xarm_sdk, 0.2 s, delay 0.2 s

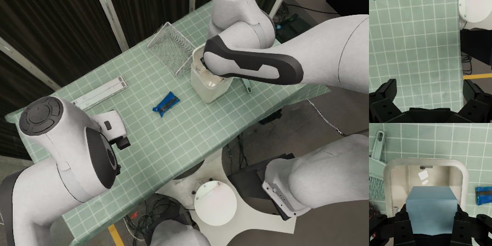R 470 -182 224, 1 0 -100, -15 99 0, 39. L 322 259 304, -4 0 -100, -100 0 4, 85. Camera 141 113 964, 24 -12 -96, -47 -89 0
right.set_servo_cartesian([469.8, -181.7, 223.7, -179.8, 0.8, -171.2])
right.set_gripper_position(386)
left.set_servo_cartesian([322.3, 258.5, 304.5, 177.5, 0.2, -90.2])
left.set_gripper_position(850)

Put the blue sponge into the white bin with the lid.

right.set_servo_cartesian([471.8, -189.6, 225.4, -180.0, -0.3, -172.7])
right.set_gripper_position(0)
